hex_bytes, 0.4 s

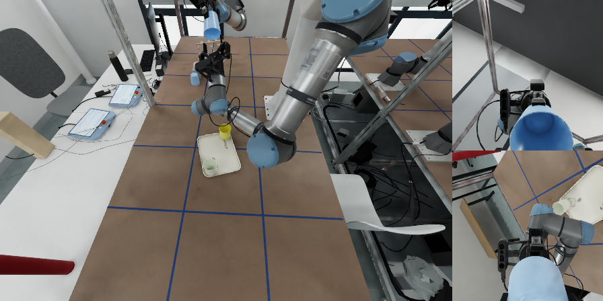R -69 308 912, 8 53 -84, 49 72 50, 65. L -60 352 844, -8 -53 84, 87 -45 -20, 87. Camera 914, -1 82 58, 100 1 0

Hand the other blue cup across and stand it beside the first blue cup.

7FB806800800800800B70800800800800800800001
